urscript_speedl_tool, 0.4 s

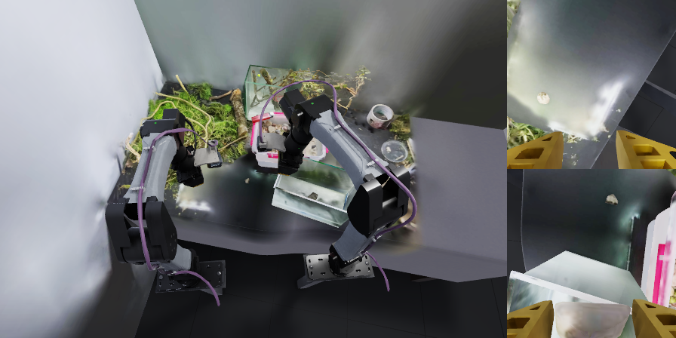R 85 698 394, -30 95 -6, 5 8 100, 48. L -172 729 366, 21 98 3, 31 -3 -95, 32. Camera 891, 0 88 47, 100 0 0

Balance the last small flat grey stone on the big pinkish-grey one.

speedl(in_tool([-0.115, -0.027, -0.012, -0.10, -0.16, 0.23]), a=5) # right
rq_move(132) # right
speedl(in_tool([0.068, -0.013, 0.049, -0.07, -0.04, 0.31]), a=5) # left
rq_move(171) # left
